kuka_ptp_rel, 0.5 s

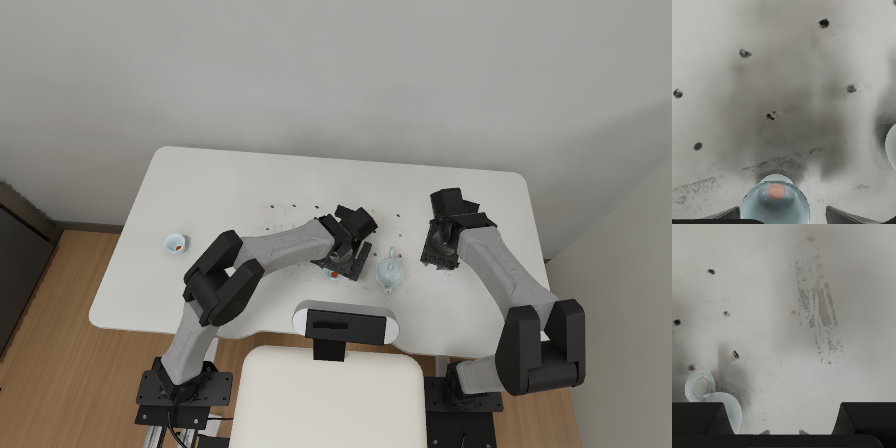R joints 9 85 59 -46 9 26, 278 -261 119, 32 -10 -94, -30 -95 0, 25. L joints -50 125 91 -41 -9 -26, 285 -29 45, 29 -11 -95, -39 -92 -1, 74. Camera -95 -11 954, 50 -1 -87, 2 -100 3

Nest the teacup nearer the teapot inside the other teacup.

R: GRIP(25.6)
L: PTP_REL {A1 -0.05, A2 -0.01, A3 -0.03, A4 0.09, A5 -0.03, A6 -0.05}
